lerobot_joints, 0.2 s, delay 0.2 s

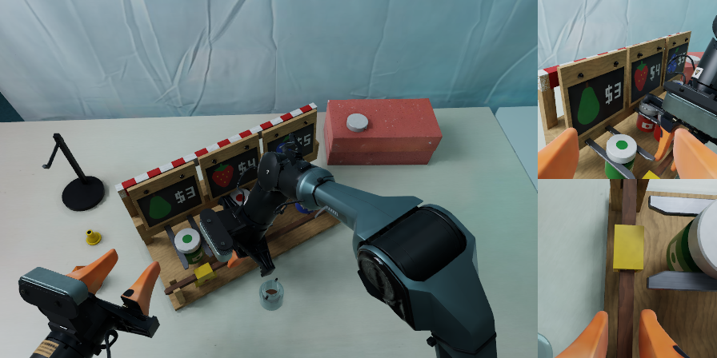R joints 30 124 -86 34 58 -106, 313 11 68, -18 42 -89, 88 47 4, 23. L joints -68 58 -9 -60 -49 32, 233 135 223, 90 -39 -18, -38 -92 10, 64. Camera -13 -46 746, 59 -3 -80, -5 -100 0
{"right_j1.pos": 30.1, "right_j2.pos": 123.9, "right_j3.pos": -85.8, "right_j4.pos": 34.2, "right_j5.pos": 58.2, "right_j6.pos": -105.6, "right_grip.pos": 23, "left_j1.pos": -67.8, "left_j2.pos": 58.5, "left_j3.pos": -9.3, "left_j4.pos": -60.0, "left_j5.pos": -49.3, "left_j6.pos": 31.7, "left_grip.pos": 64}

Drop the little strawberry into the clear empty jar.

{"right_j1.pos": 26.6, "right_j2.pos": 113.5, "right_j3.pos": -83.8, "right_j4.pos": 26.9, "right_j5.pos": 62.8, "right_j6.pos": -95.0, "right_grip.pos": 36, "left_j1.pos": -67.8, "left_j2.pos": 58.5, "left_j3.pos": -9.3, "left_j4.pos": -60.0, "left_j5.pos": -49.3, "left_j6.pos": 31.7, "left_grip.pos": 65}
